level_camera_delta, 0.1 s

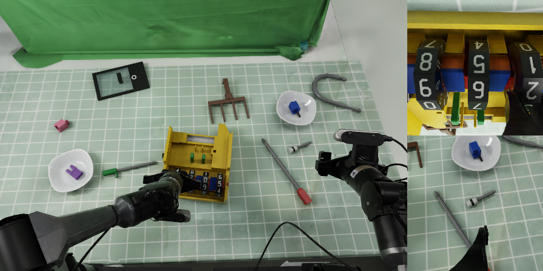R 324 659 262, 8 77 63, 100 -3 -8, 77. L -73 789 254, 6 88 48, -99 0 11, 16. Camera 860, 0 90 44, 100 0 0

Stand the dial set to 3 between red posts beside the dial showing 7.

R500500500500500500501 L501498500500500499513
